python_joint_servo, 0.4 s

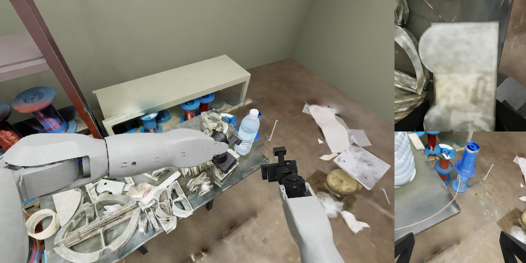R joints 6 -10 1 98 1 -39 0, 593 -292 68, 79 -10 -60, 2 -98 19, 89. L joints 67 26 -99 -87 97 48 -28, 576 -59 106, 22 -23 -95, -73 -68 -1, 60. Torso joints -64. Base. Camera 156 60 794, 65 -2 -76, -1 -100 2
right.servo_j([0.113, -0.166, 0.011, 1.707, 0.021, -0.681, -0.008])
right.gripper.move(0.089)
left.servo_j([1.176, 0.456, -1.723, -1.526, 1.694, 0.841, -0.496])
left.gripper.move(0.060)
torso.move(-0.064)
base.move(0.000, 0.000, 0.000)

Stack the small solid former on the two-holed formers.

left.servo_j([1.169, 0.448, -1.734, -1.502, 1.673, 0.828, -0.477])
left.gripper.move(0.019)
